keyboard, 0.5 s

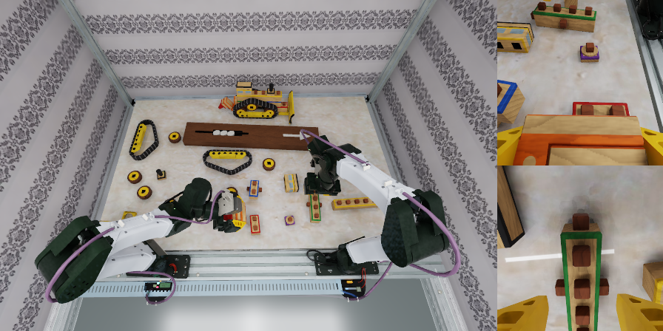R 231 776 329, 0 100 1, 100 0 -5, 46. L -34 763 250, 88 47 6, 8 -3 -100, 63. Camera 848, -1 87 49, 100 1 0

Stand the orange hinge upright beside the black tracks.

R> x1 L> a10 r27 w26 k14 q12 j3 x41
